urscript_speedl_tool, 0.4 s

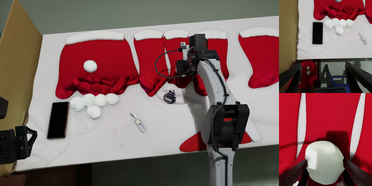R 202 712 481, -8 90 43, 99 1 16, 54. L -301 428 98, -4 88 48, 99 -2 11, 80. Camera 748, -1 89 45, 100 1 0

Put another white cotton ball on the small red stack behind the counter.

speedl(in_tool([-0.003, 0.001, 0.007, 0.01, 0.01, -0.01]), a=5) # right
rq_move(128) # right
speedl(in_tool([0.000, 0.000, 0.000, 0.00, 0.00, 0.00]), a=5) # left
rq_move(48) # left
